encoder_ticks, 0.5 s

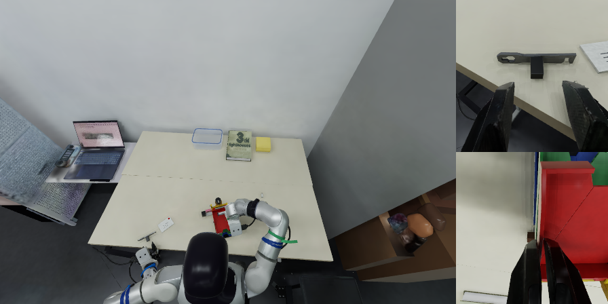R joints -124 -48 116 -12 -11 -30 45, 266 -51 123, 21 6 -98, -28 96 0, 2. L joints 34 70 -42 -9 -61 -58 43, 148 349 27, 81 45 -38, 49 -87 0, 38. Camera -48 -63 1021, 62 3 -79, 2 -100 -2
635,1503,3367,1913,1923,1706,2562,2,2430,2847,1567,1940,1359,1387,2532,38

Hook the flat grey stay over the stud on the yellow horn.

635,1503,3367,1913,1923,1706,2562,0,2359,2826,1568,2000,1284,1426,2465,29
